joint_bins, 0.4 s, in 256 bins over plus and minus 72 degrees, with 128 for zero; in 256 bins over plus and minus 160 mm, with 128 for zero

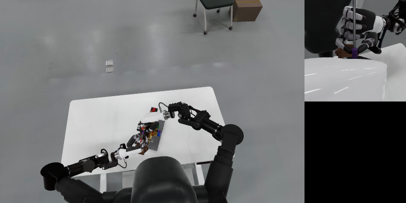R joints 94 -29 1 78 -57 30 23, 335 42 317, -69 41 -60, 35 91 21, 9, tips -55 137 182, -62 166 193, -55 135 143, -77 133 138, -98 136 136. L joints -51 52 0 -114 -126 -4 44, 322 42 328, 87 -39 29, -34 -92 -21, 8, tips 23 140 189, 28 168 199, 30 137 150, 52 135 148, 72 138 148. Camera 2 -7 1229, 50 -1 -87, -6 -100 -2

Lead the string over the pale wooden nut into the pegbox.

128 128 128 128 128 128 128 0 128 128 128 128 128 128 128 128 128 128 128 128 128 128 128 128 128 128 128 128 128 128 79 129 126 129 129 134 130 128 128 128 128 128 128 128 128 128
